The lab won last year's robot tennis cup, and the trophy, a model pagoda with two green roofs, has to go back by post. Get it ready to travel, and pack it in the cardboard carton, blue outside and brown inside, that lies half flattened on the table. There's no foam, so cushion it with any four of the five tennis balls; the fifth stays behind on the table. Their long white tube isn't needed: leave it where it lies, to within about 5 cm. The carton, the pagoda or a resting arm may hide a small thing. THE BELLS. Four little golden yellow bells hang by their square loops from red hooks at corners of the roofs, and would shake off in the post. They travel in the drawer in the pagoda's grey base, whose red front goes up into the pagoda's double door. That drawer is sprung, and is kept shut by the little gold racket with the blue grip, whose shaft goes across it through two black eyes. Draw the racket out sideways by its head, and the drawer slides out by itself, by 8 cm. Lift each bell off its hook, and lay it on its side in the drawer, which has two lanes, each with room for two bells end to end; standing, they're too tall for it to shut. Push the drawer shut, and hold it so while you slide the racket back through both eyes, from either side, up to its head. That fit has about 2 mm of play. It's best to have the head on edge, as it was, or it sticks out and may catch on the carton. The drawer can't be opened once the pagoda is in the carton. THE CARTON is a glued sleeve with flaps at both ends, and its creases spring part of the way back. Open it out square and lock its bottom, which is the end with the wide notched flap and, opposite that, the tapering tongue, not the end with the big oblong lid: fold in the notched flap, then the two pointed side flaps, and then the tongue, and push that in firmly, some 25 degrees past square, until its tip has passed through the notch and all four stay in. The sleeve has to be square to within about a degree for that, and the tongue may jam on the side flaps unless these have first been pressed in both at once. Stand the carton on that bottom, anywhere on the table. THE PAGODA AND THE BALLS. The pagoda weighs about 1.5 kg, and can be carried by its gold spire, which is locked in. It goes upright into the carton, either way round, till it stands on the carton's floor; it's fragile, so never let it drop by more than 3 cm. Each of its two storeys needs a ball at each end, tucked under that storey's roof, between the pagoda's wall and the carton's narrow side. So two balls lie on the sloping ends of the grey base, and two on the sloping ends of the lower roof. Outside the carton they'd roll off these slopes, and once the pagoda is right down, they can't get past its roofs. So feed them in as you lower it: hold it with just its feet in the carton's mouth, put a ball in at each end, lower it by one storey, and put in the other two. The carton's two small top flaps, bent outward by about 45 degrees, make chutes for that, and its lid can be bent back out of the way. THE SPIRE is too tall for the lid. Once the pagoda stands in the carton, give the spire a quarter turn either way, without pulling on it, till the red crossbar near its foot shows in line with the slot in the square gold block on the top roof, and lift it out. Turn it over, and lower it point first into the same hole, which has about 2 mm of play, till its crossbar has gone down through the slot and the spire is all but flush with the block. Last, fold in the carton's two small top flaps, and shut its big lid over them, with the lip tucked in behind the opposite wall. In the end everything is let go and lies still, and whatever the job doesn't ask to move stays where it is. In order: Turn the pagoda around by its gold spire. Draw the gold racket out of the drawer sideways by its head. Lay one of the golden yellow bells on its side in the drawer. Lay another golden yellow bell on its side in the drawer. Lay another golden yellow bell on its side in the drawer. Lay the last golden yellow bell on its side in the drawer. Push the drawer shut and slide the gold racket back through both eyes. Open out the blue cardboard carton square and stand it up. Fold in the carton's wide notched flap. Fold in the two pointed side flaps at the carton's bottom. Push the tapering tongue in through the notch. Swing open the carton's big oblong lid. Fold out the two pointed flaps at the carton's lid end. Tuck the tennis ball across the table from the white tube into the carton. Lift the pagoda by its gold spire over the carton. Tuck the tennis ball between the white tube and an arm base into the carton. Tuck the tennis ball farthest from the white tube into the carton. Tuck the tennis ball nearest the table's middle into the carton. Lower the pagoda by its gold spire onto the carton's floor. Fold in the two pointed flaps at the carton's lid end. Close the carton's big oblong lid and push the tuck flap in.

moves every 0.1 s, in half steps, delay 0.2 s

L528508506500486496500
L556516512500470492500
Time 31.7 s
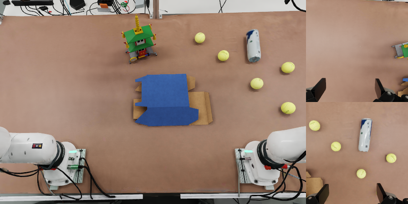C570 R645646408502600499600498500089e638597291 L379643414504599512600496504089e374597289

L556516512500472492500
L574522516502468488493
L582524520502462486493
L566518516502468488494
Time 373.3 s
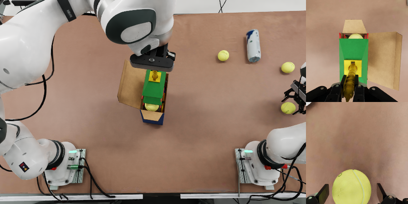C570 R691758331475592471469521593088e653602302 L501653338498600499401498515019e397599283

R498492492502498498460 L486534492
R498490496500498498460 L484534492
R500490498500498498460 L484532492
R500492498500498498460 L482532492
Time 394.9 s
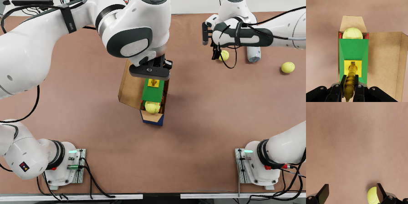C570 R584728406503600497506502600089e627606311 L499663337499600500401499516019e394598281

R546524560504520502500
R552526556504520502500
R558528550504522502500
R564530548506524502500
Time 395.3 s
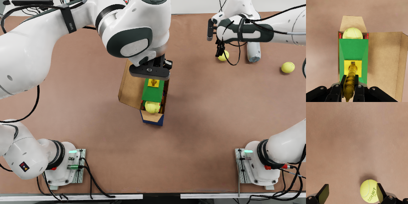C570 R592731413503600497515502599089e629609316 L499663337499600500401499516019e394598281

R554524540504520504500
R548522532504518504500
R540518526504516504500
R534514522504516504500
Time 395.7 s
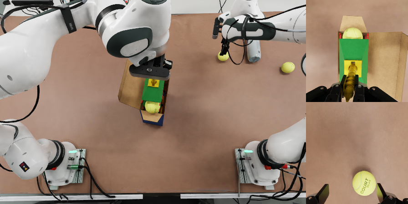C570 R602736418502600498524501597089e631611319 L499663337499600500401499516019e394598281

R530512518504514504500
R526512516504514504500
R520510512504512504500
R518510510504512504500
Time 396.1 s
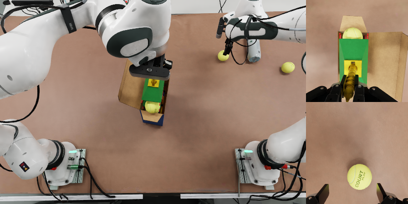C570 R608738420502600498529501596089e632612320 L499663337499600500401499516019e394598281

R516510508504510506500
R516510508502510506500
R516510506502510506500
R512508506502508504500
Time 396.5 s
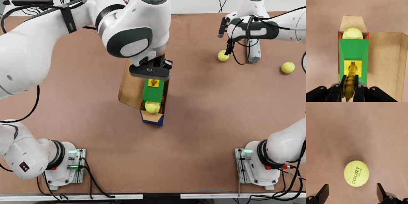C570 R611739421502600499532501595089e633613320 L499663337499600500401499516019e394598281

R506506506504506504500
R500504506504506504500
R498502504504506504500
R500502504504506504500
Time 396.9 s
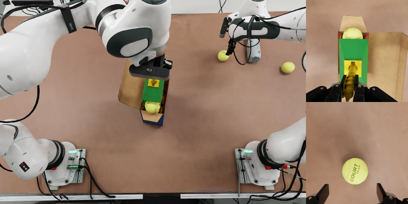C570 R613740421502600498533501594089e634613321 L499663337499600500401499516019e394598281

R500502504504506504500
hold
hold
hold
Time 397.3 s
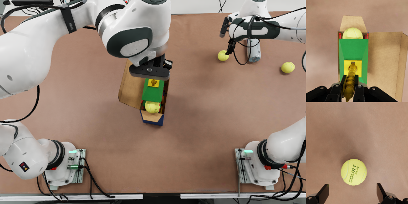C570 R613740422501600500535500594089e634613321 L499663337499600500401499516019e394598281

R496498498
R496496498
R498496498
R500496498
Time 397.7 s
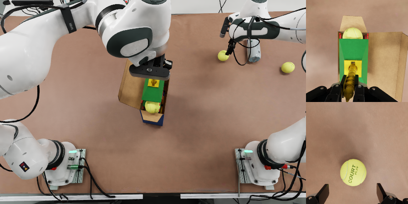C570 R613740422500600500536500593089e634613321 L499663337499600500401499516019e394598281

R502496498
R502496498
R496524500
R488554500
R488556500
R490578504
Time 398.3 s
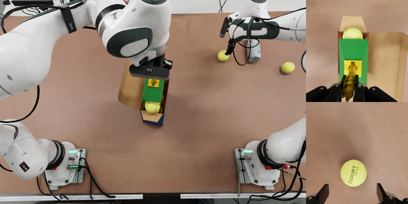C570 R612741422500600500536500593089e633613321 L499663337499600500401499516019e394598281

R496592508
R500576510
R502570510
R502560510
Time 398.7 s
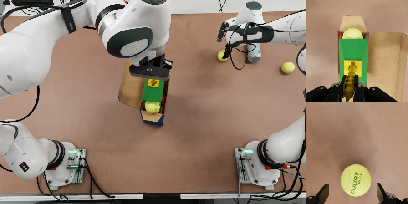C570 R611750420499600500536500593089e633616324 L499663337499600500401499516019e394598281

R500542512
R500528512
R500518514
R500512514
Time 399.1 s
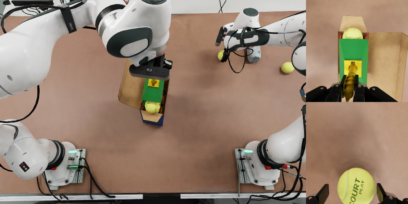C570 R611757420499600500536501593089e632619327 L499663337499600500401499516019e394598281

R500510514
R500510514
R502510514500498496460
R502510514500498496460
R502508510500498498460
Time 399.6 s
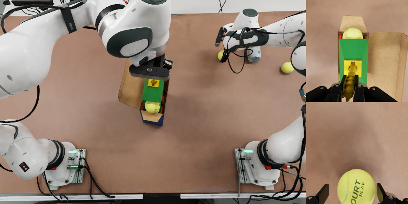C570 R611758420499600500536500593088e632620328 L499663337499600500401499516019e394598281

R502506506498498498460
R502502502498498500460
R502502500498500500460
R502502498498500500460
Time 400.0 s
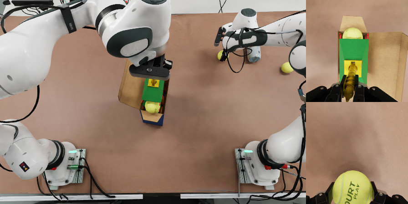C570 R611759422500600500536500593068e632621329 L499663337499600500401499516019e394598281

R502502498
R502502498
R502502498
R502502496
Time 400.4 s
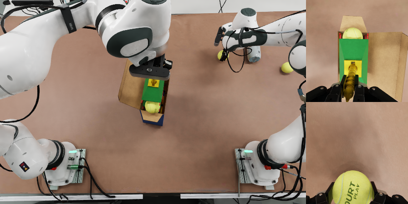C570 R611759422500600500536500593068e632621329 L499663337499600500401499516019e394598281

R502502496
R502502496
R502478496
R502452496
R502428496
R500404498
R496412496
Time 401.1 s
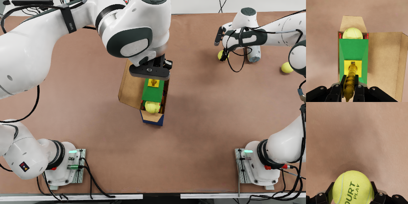C570 R611758422501600499536501593068e632621329 L499663337499600500401499516019e394598281

R494432492
R490456488
R490472486
R490480486
